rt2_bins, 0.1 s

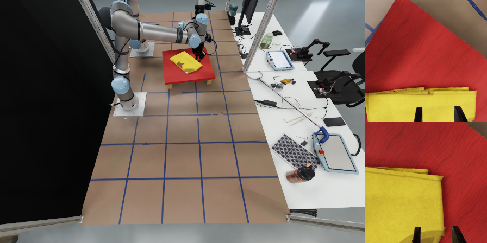R 569 -71 197, -1 3 -100, 67 -74 -3, 34. L 581 144 309, 0 -27 -96, 67 -72 20, 35. Camera 468 -1109 985, -3 50 -87, 100 0 -3

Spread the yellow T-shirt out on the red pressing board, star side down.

0 128 128 125 128 128 128 157 128 128 128 128 128 128 155
